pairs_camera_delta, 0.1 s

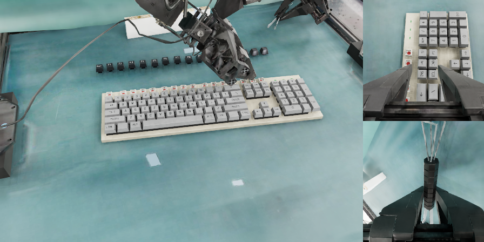R 266 -287 871, -63 37 69, 66 72 21, 11. L 133 -106 643, 74 35 58, 17 73 -66, 31. Camera 487, 1 -67 -74

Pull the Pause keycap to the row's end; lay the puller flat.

R: position x=+0 y=+4 z=+4 rotation rx=+0.1 ry=-0.1 rz=+0.0 grip=-11 | L: position x=+0 y=+0 z=+0 grip=+1
